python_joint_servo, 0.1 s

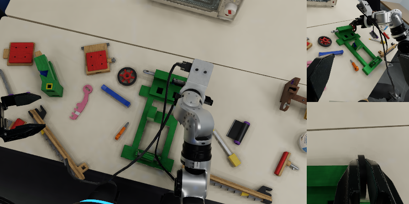R joints -63 -2 -7 17 34 68 -39, 428 -89 54, 72 -4 -69, -8 -100 -3, 8. L joints -2 75 53 -4 -60 72 -74, 223 226 217, 47 -85 -25, -71 -53 46, 82. Camera 143 -40 808, 25 6 -97, 23 -97 0
right.servo_j([-1.091, -0.029, -0.126, 0.304, 0.588, 1.182, -0.684])
right.gripper.move(0.008)
left.servo_j([-0.034, 1.310, 0.923, -0.075, -1.041, 1.259, -1.300])
left.gripper.move(0.082)

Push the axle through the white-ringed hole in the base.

right.servo_j([-1.091, -0.025, -0.123, 0.308, 0.582, 1.176, -0.695])
right.gripper.move(0.000)
